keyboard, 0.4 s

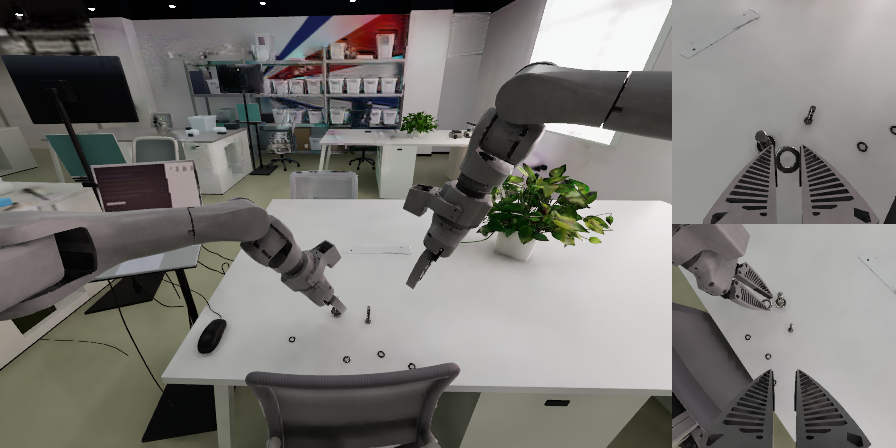R 180 391 493, -23 96 18, 63 0 78, 28. L 3 546 569, 40 85 35, 66 0 -75, 31. Base. Camera 630, 0 45 89, 100 0 0

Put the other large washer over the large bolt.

L> a31 r10 w21 i2 l3 x2
